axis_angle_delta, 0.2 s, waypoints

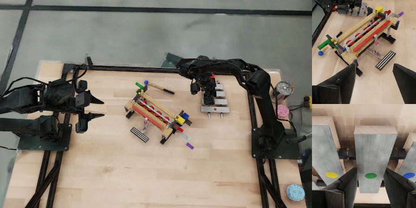R 250 -252 18, 0 -50 -87, 100 1 0, 28. L 47 229 244, 16 -79 -59, -99 -14 -8, 42. Camera -305 29 1070, 42 0 -91, 3 -100 2

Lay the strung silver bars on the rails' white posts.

right position: 0.1 0.0 4.9; rotation: 0.67 0.08 0.74 0.4; gripper: 0.0
left position: 0.0 -0.1 -0.1; rotation: 0.79 0.05 0.61 0.4; gripper: 4.2
